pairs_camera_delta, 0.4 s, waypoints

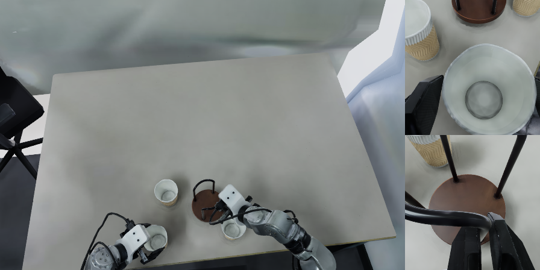R 55 201 955, -56 -13 82, 66 -67 35, 6. L -132 285 898, 64 -11 76, 57 72 -38, 71. Camera 1042, -2 -47 -88

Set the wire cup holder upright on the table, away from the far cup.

R: position x=+133 y=-26 z=+17 rotation rx=+0.0 ry=-2.3 rz=-2.9 grip=-6 | L: position x=+104 y=-29 z=+23 rotation rx=-0.9 ry=+6.1 rz=+11.5 grip=-2
